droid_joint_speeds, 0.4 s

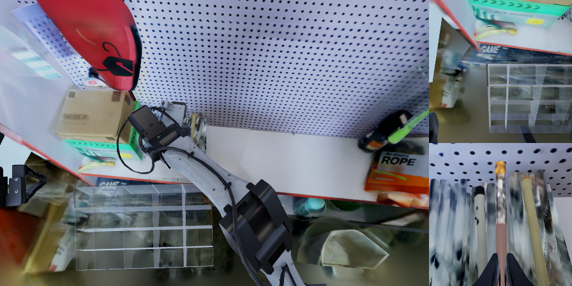R joints 41 129 113 -42 32 41, 476 64 123, 68 -11 -73, -16 -99 0, 8. L joints 34 84 103 -87 15 31, 266 358 297, 45 -1 -89, 0 -100 1, 98. Camera 108 -30 706, 48 -2 -88, -5 -100 0

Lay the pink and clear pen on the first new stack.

[0.00, 0.00, -0.01, 0.01, 0.00, 0.00, 1.00, 0.00, 0.00, 0.00, 0.00, 0.00, 0.00, 0.00]
